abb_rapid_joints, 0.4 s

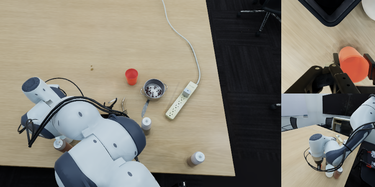R joints 31 53 14 -83 -18 135 6, 521 488 34, 0 0 -100, -70 71 0, 41. Camera 171 92 986, 46 -1 -89, 0 -100 1
MoveAbsJ [31.4,53.3,14.2,-83.2,-17.6,135.1,6.4], vmax, fine, tool0;
g_MoveTo 40.6;

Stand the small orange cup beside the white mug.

MoveAbsJ [31.5,53.4,14.1,-83.1,-18.0,135.1,6.3], vmax, fine, tool0;
g_MoveTo 58.0;
